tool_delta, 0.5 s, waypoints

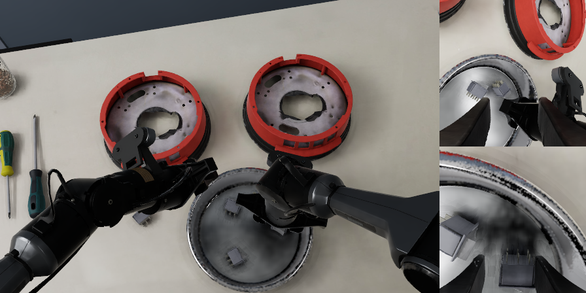R 79 829 234, 0 100 6, 96 2 -28, 40. L -60 669 259, 52 72 46, 75 -65 17, 40. Camera 852, -4 90 43, 100 4 0

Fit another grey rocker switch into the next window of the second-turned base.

R497505505499499499460 L500500500500500500501
